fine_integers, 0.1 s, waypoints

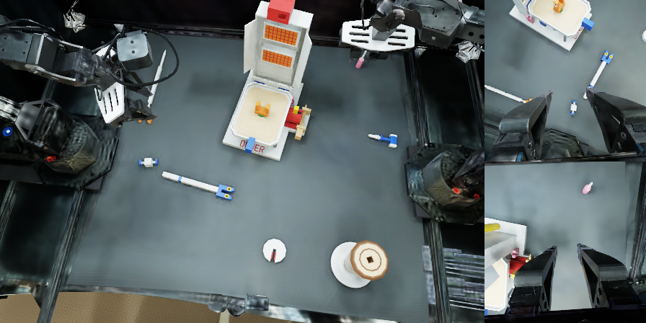R 247 -217 159, 30 3 -95, 1 -100 -2, 27. L 36 233 220, 19 -52 -83, -93 -37 1, 45. Camera -305 21 802, 38 2 -93, 9 -100 1
24684,-21711,15861,-30826,-176,-4675,2738,3603,23306,22015,22493,-15249,6734,4533

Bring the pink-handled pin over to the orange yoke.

27771,-22884,15531,-30912,1962,-4689,2846,3276,23031,21255,22641,-15567,6475,4622
